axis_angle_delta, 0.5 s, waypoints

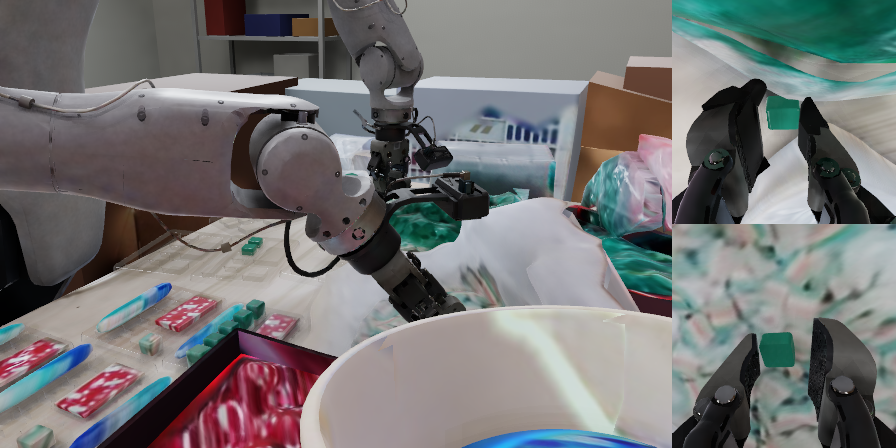R 573 -54 41, 56 32 -77, 50 -87 0, 30. L 406 447 19, 0 0 -100, -55 -84 0, 17. Camera 627 -610 352, -28 90 -34, 96 30 -1

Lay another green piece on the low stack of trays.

right position: -0.1 0.0 1.9; gripper: 3.1
left position: 0.0 -0.1 2.9; rotation: -0.06 0.05 -1.00 1.8; gripper: 0.0
